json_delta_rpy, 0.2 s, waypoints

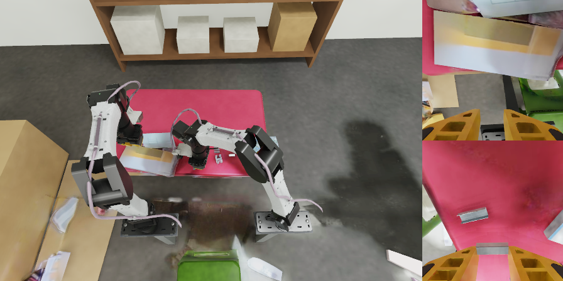R 245 60 33, 1 0 -100, 97 -23 1, 23. L 260 298 179, -1 0 -100, -8 -100 0, 17. Camera -151 13 910, 49 0 -87, -2 -100 -1

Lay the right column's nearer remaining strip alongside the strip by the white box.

{"right": {"position": {"x": -7.5, "y": 4.1, "z": -11.2}, "rotation": {"roll": -0.8, "pitch": 0.8, "yaw": 12.2}, "grip": 0.13}, "left": {"position": {"x": 0.1, "y": -0.1, "z": 0.0}, "rotation": {"roll": -0.1, "pitch": 0.0, "yaw": 0.2}, "grip": 0.18}}
